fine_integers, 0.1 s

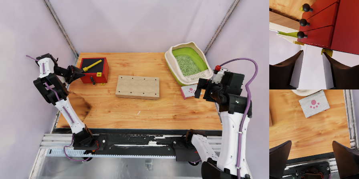R 210 -348 254, 69 -13 -71, -18 -98 0, 87. L 431 406 140, 21 -62 -76, 84 51 -19, 42. Camera -115 11 854, 50 2 -86, 2 -100 -2
21026,-34773,25398,28318,-2507,11576,8680,43085,40617,13997,11760,22678,-6604,4207

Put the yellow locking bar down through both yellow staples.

21016,-34771,25397,28333,-2512,11546,8704,45688,41418,13666,12260,21521,-4653,4304
